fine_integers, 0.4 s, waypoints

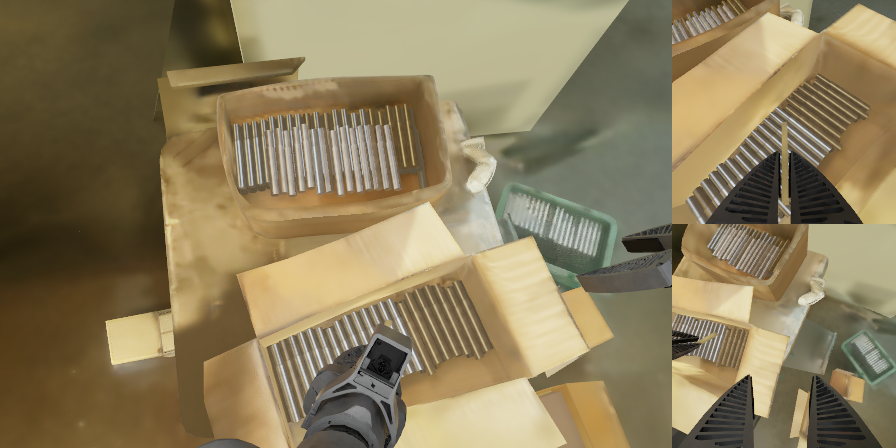R 498 -355 922, 14 28 -95, 50 -85 -17, 71. L 432 -93 783, 39 -25 -89, -54 -84 0, 11. Base. Camera 374 -16 1508, 31 -6 -95, -10 -99 3
49761,-35487,92173,-27974,-7256,-3038,7148,43210,-9307,78327,28115,-8280,6858,1104,0,0,0

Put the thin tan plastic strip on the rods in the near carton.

49779,-35496,92173,-27971,-7276,-3043,7179,43594,-9569,78681,28052,-8316,6937,2010,-1,0,0
